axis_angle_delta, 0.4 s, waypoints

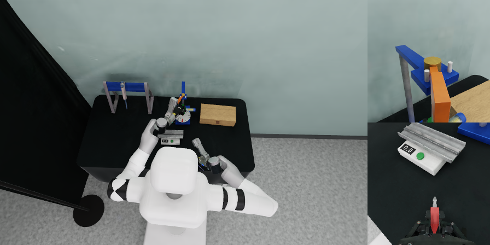R 334 -55 55, 49 56 -67, 65 -75 -16, 14. L 612 20 197, 85 -43 -32, -46 -89 0, 16. Camera -157 -39 1333, 49 3 -87, 8 -100 1

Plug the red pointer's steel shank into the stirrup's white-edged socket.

right position: 6.1 2.0 3.9; rotation: 0.87 0.37 -0.33 29.3; gripper: 0.0
left position: 0.0 0.0 0.0; gripper: 0.2
